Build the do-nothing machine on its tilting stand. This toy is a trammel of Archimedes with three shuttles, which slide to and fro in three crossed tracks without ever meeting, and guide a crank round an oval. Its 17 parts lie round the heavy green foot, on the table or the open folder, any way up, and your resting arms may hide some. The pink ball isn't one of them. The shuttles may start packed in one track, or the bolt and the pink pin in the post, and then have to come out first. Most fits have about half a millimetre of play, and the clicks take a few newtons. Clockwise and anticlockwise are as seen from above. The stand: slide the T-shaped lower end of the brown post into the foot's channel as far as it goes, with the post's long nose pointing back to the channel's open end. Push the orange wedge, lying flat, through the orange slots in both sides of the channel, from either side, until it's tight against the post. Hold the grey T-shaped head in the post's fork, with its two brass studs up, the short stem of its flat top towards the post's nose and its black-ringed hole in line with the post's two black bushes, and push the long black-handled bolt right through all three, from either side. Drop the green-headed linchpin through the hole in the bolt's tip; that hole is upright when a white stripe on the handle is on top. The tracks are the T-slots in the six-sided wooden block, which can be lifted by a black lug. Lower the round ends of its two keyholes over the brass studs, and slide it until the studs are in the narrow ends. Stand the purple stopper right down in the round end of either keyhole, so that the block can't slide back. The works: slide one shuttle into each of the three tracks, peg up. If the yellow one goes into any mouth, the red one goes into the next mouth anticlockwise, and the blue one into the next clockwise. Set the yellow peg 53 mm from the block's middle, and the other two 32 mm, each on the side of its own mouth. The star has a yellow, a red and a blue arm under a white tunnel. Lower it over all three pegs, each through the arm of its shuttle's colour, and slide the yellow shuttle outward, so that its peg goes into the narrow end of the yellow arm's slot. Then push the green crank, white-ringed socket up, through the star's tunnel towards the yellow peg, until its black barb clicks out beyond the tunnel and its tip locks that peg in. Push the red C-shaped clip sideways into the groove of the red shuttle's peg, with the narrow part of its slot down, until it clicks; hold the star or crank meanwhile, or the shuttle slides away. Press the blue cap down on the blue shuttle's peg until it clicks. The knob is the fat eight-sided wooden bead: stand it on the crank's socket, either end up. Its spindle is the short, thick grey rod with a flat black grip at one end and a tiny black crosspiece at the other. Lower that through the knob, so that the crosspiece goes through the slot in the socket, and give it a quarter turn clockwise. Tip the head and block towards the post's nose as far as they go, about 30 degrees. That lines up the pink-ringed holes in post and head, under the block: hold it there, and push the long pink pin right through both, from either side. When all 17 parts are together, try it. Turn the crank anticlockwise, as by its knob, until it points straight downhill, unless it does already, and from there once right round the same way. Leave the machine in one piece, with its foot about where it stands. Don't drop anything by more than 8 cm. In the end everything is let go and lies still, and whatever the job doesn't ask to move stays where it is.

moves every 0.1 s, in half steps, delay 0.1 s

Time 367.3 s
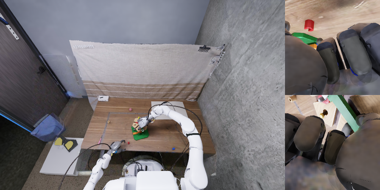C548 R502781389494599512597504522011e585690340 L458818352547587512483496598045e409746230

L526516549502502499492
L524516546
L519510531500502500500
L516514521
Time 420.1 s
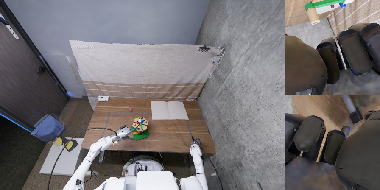C548 R646821355527595488450504414034e607765239 L485762362554580527543447573092e396734255

R510518510
R510520506
R506512503
R505510502
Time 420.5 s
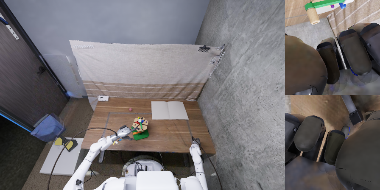C548 R647825356528595488450504414034e607765241 L485762362554580527543447573092e396734255

R505510502
R506512499
R504508500
R504508500
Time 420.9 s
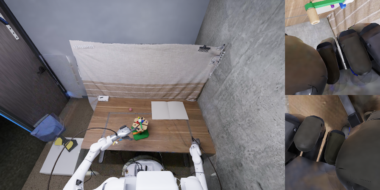C548 R648827356528595489450504414034e607765241 L485762362554580527543447573092e396734255

R504510500
R503506501
hold
hold
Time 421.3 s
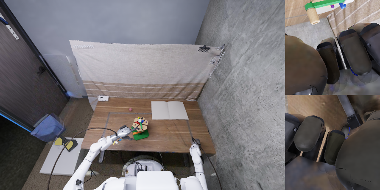C548 R648828356528595489450505414034e607765241 L485762362554580527543447573092e396734255

hold
R502502499500500500466
R501502497500500500466
R500500500500500500487
R500500500500500500487
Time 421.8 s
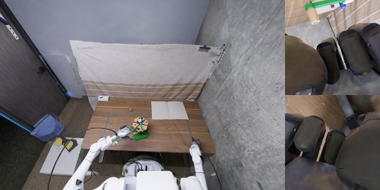C548 R648828356528595489450505414016e609764241 L485762362554580527543447573092e396734255

R500500500500500500487
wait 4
Re525486496
Re550470496
R503500496e564458497
R503500496e568452500
Re569448506
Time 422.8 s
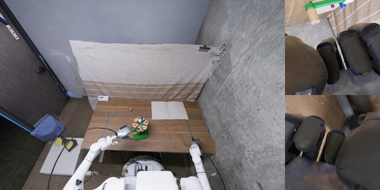C548 R648828356527596489450505414016e616760241 L485762362554580527543447573092e396734255

Re572442512
Re569440515
R502502495
R503504494
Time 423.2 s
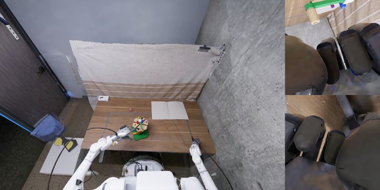C548 R648827357529595489451505413016e624753242 L485762362554580527543447573092e396734255

R499506494
R501504497
hold
hold
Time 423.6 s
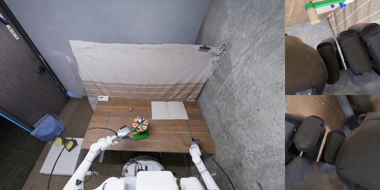C548 R648828356528595489450505413016e627751243 L485762362554580527543447573092e396734255

hold
R499476498
R497452499
R481436508503498505490
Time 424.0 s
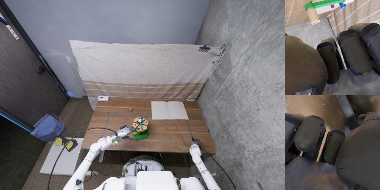C548 R648824356528595488450504414016e628749242 L485762362554580527543447573092e396734255

R464440508504496512490
R448448509504492516490
R442456510503492519490
R444462509502492517490
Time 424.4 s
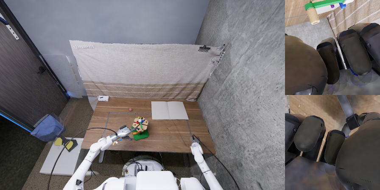C548 R638815358517598491454500411016e629747241 L485762362554580527543447573092e396734255

R444464509505492518490
R439464510505492518490
R442464510503494519490
R440462511503494519490
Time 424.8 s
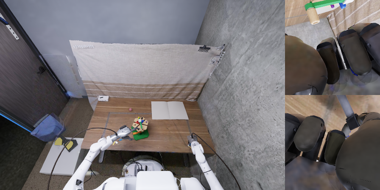C548 R625809359505600493459496409016e629747240 L485762362554580527543447573092e396734255

R440458514506492520490
R440460514506492520490
R443462512505492518490
R440460514503492519490
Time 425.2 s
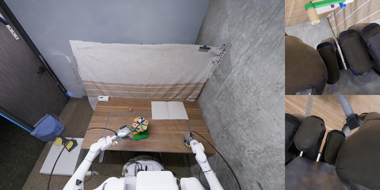C548 R613802361491600496465493407016e628748241 L485762362554580527543447573092e396734255

R441462513503492519490
R440460516505494518490
R440460514506494520490
R439462512506492520490
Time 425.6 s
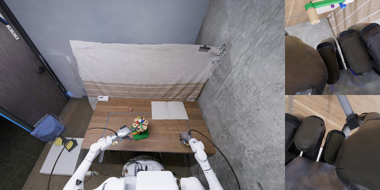C548 R600795363478598497471490405016e628750243 L485762362554580527543447573092e396734255

R439464512503492519490
R438460515504492520490
R438462515506492520490
R440462514505492518490
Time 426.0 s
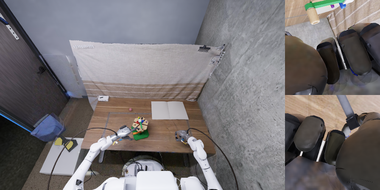C548 R588789365465594497478489403016e626752246 L485762362554580527543447573092e396734255

R434462512504492520490
R437462513504492520490
R437464513504492520490
R435462514504492520490
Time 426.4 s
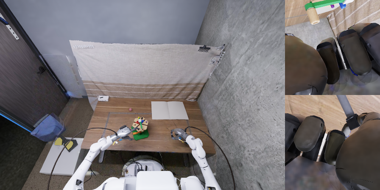C548 R575782366453588496485488402016e624755250 L485762362554580527543447573092e396734255

R437462513503492519490
R437462513505492518490
R434462512504492520490
R434462512504492520490
